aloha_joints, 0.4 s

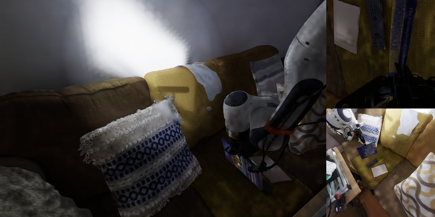R joints 55 34 -28 -141 -14 157 47, 392 103 379, -3 -42 -91, 6 91 -42, 6. Camera 71 738 999, 69 -45 -56, -50 -86 8
[0.955, 0.587, -0.483, -2.456, -0.251, 2.743, 0.814, 0.07]

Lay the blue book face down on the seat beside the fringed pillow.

[1.160, 0.727, -0.475, -2.332, -0.257, 2.528, 1.000, 0.00]
